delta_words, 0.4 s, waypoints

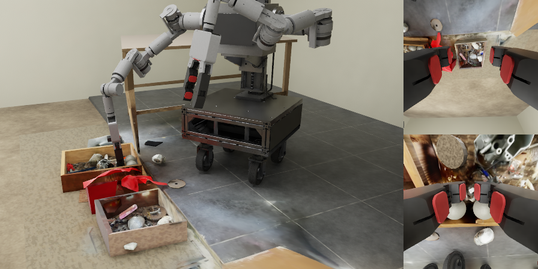R -461 898 1954, 11 99 3, -25 0 97, 30. L -40 404 1517, -22 97 -10, 34 -2 -94, 106. Base. Camera 949, 0 34 94, 100 0 0

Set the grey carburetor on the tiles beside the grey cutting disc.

R down 5 tipaway 0 close 6 L near 1 tipaway 0 B500500500
